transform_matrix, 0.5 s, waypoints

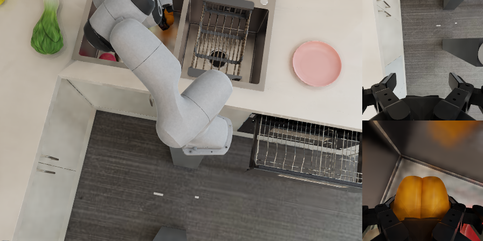R 208 -773 64, -28 -16 -95, -37 93 -5, 67. L 334 242 534, 1 -1 -100, -100 2 -1, 85. Camera -6 -7 1498, 4 -21 -98, -98 -18 0
right matrix: -0.888 -0.368 -0.276 0.208 -0.335 0.929 -0.159 -0.773 0.315 -0.049 -0.948 0.064; gripper: 0.067
left matrix: -0.018 -1.000 0.006 0.334 -1.000 0.018 -0.014 0.242 0.014 -0.006 -1.000 0.534; gripper: 0.085

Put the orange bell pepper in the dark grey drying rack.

right matrix: -0.881 -0.375 -0.290 0.221 -0.333 0.925 -0.184 -0.751 0.337 -0.065 -0.939 0.131; gripper: 0.027
